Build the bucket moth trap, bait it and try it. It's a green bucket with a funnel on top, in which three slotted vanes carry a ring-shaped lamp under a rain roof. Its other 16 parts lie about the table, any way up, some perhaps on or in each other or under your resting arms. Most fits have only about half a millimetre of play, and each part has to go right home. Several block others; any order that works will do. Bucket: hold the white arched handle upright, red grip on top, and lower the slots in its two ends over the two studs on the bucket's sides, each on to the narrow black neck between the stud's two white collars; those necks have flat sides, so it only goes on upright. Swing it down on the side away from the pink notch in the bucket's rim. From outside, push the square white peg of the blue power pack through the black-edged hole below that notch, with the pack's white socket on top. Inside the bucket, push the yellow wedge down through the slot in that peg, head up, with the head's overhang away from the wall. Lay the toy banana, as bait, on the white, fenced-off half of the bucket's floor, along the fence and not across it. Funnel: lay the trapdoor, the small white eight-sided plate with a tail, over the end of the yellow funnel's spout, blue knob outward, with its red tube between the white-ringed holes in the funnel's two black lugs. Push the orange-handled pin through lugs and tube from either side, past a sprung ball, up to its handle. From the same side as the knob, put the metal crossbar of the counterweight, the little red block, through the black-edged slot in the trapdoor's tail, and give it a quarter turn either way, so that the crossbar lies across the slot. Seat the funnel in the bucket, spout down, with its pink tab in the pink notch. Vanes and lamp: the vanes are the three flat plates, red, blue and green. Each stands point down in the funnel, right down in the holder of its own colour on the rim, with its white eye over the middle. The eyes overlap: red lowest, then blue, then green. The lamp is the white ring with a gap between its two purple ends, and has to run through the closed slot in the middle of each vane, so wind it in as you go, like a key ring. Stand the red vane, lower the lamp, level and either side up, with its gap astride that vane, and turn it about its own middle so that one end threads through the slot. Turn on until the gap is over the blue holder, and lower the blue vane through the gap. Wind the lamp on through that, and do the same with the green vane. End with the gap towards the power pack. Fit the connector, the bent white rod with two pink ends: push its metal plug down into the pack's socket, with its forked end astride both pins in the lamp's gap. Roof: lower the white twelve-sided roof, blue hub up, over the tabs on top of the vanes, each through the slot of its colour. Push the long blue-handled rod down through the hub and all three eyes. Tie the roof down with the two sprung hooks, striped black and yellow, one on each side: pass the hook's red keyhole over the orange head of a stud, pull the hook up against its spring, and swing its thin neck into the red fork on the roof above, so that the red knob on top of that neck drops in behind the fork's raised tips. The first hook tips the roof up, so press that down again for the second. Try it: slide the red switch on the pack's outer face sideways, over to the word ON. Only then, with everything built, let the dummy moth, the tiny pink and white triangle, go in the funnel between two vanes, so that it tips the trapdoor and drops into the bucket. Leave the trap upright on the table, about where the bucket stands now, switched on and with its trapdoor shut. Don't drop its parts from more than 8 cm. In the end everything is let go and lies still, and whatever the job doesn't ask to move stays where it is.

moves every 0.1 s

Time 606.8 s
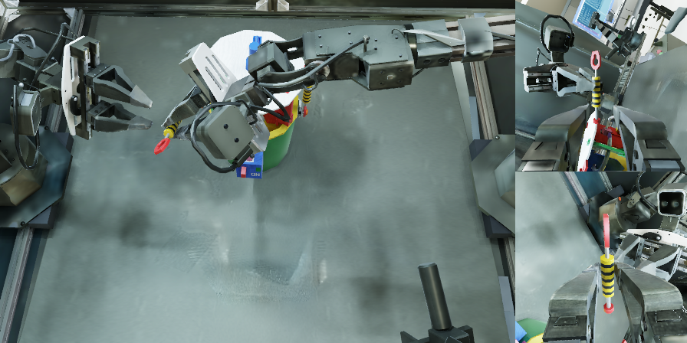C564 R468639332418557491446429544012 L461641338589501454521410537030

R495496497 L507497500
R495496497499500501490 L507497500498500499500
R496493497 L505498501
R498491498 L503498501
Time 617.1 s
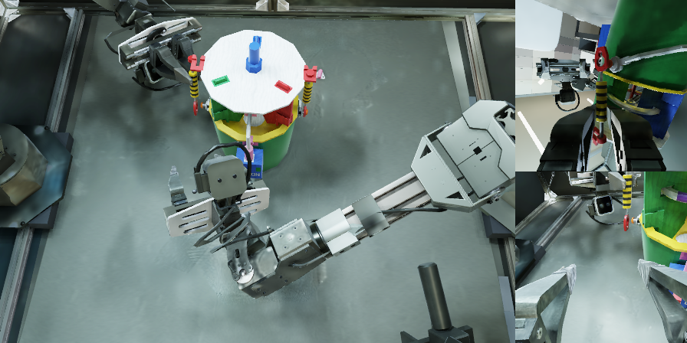C564 R474667334460526588592518536063 L473661368561505421423479440011

L501495501
L502495501
L501496501
L501496500
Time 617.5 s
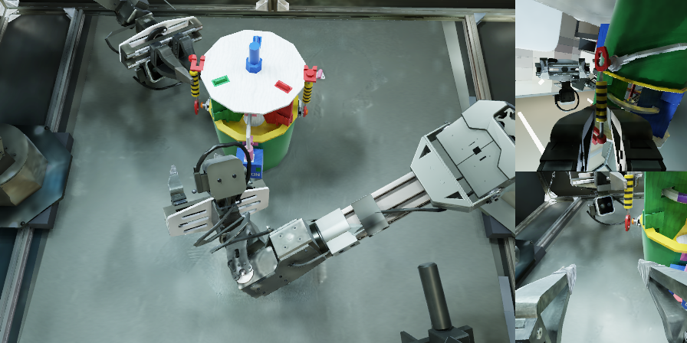C564 R473667335460526588592517536063 L473661368561505421423480439011

L500497499
L500497500
hold
hold
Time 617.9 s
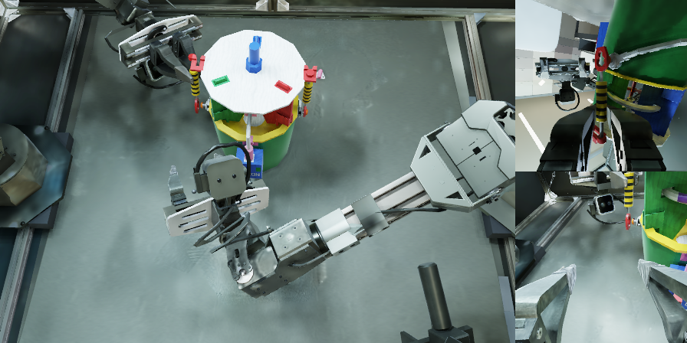C564 R473667335460526588592517536063 L474660368561506421423481439011

hold
hold
hold
L500501500
L500501500
L501502499
L501502499
L501502499
L500502500
L501503499
L501503500
L500502499
hold
L500502500
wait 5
L501500500
hold
L501500499
hold
hold
L501500500
hold
L502500500
L502499501
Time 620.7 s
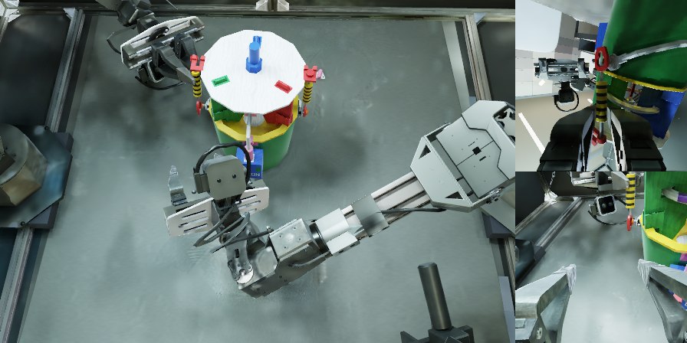C564 R473667335460526588592517536063 L474660368561506421423481439011

L503499500
L503500500
L503500500
L503500500
